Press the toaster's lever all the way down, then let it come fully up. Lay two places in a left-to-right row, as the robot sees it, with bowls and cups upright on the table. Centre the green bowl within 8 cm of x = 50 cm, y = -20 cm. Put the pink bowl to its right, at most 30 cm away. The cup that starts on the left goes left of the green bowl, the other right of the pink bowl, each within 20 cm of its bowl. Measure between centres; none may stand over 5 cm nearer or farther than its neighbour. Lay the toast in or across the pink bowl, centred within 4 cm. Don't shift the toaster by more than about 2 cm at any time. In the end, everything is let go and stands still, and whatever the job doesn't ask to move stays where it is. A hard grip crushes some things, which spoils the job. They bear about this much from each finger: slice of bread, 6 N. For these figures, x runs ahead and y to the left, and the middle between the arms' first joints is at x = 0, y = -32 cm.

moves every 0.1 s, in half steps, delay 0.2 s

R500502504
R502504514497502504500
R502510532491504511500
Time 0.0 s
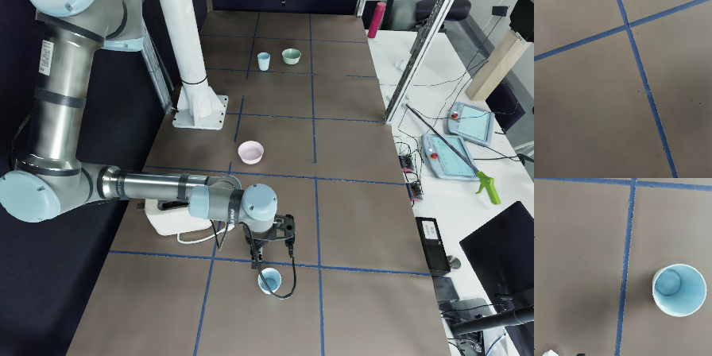C555 R491708324494600502500502400087 L530704738496600507465505406088

R501516554486508518500
R500522579479510525500
R494526601471512530500
R485530623464512533500
R473532644456512534500
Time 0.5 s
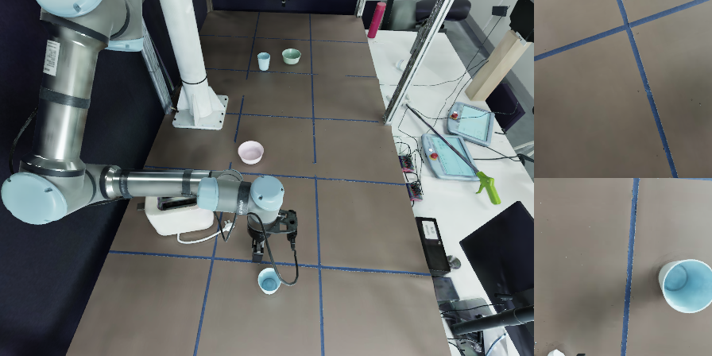C555 R491710329488599497497497400087 L530704738496600507465505406088

R459530660450510532500
R443528672441508531500
R428520682437504526500
R410512686432500520500
R394500686429494513500
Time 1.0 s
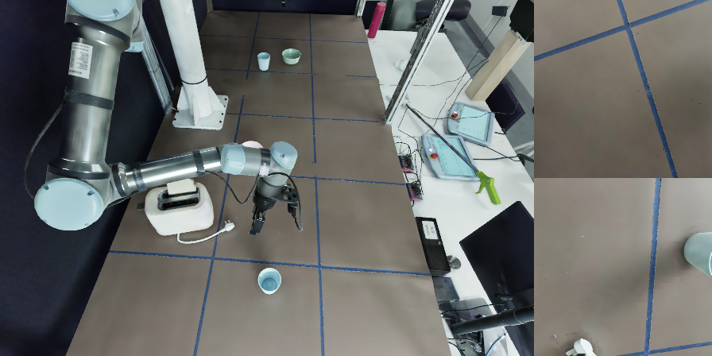C555 R486714351470592476494473404087 L530704738496600507465505406088

R381488680430488505500
R372474673431482494500
R369462661436476488500
R369450647441470479500
R373440634450466474500
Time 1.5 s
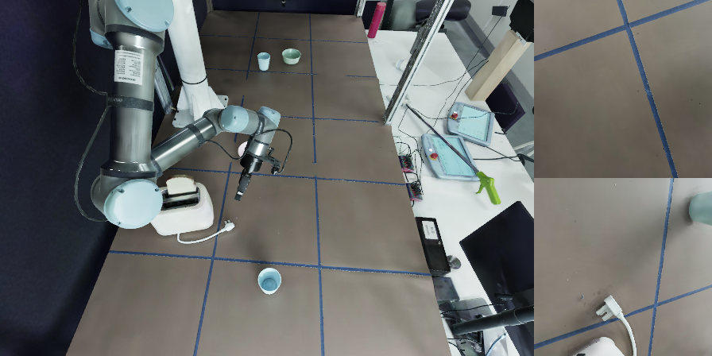C555 R471714379465575444499440420087 L530704738496600507465505406088

R380432620460462469500
R390428606470458465500
R403426595477458464500
R415430583488458465500
R428434573494460466500
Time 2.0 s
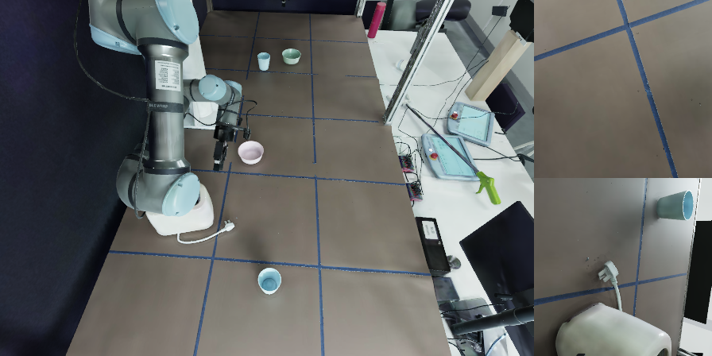C555 R452706399486561422502421438087 L530704738496600507465505406088

R441440562500464470500
R452448552505468473500
R461456543507474479500
R472466536508478483500
R481476525506484487500
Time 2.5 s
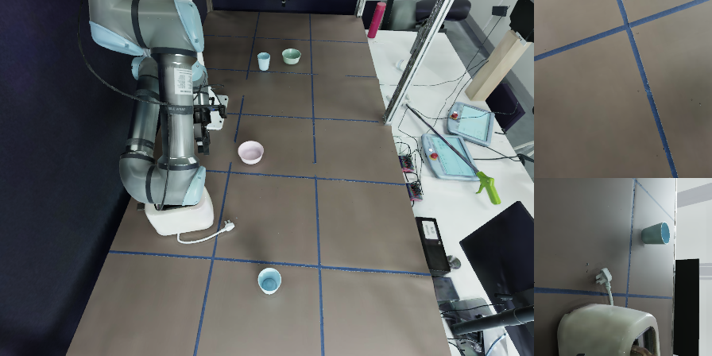C555 R441696409512558419500419442087 L530704738496600507465505406088

R488486518505490491500
R493492509503494496500
R497496506
R498498502
hold
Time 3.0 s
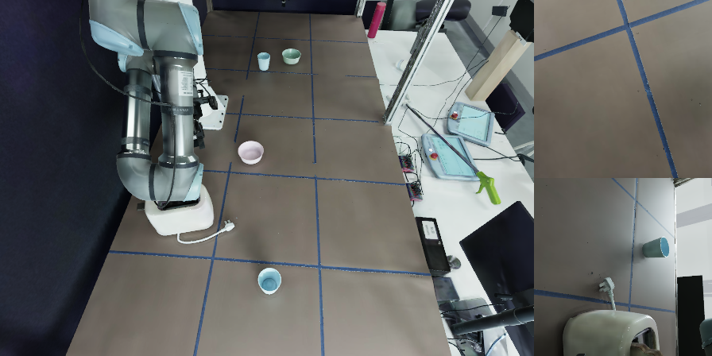C555 R438693413522559422500420440087 L530704738496600507465505406088

hold
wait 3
R490506499
R459520497500502502500
R412540491
R360558479499504504500
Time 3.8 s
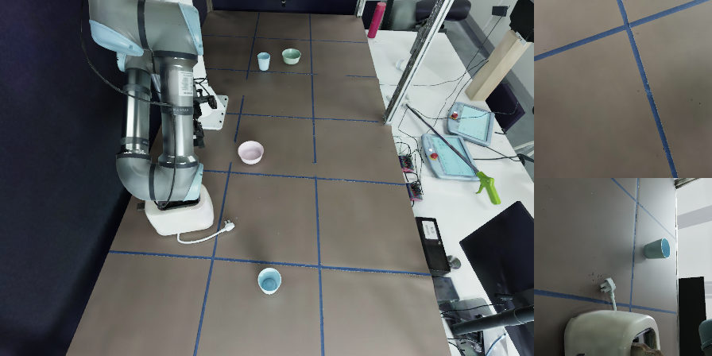C555 R437693413522559423500421439087 L530704738496600507465505406088

R312568459
R276568435496504502500
R257558405494502501500
R310540417
R318526397494500499500
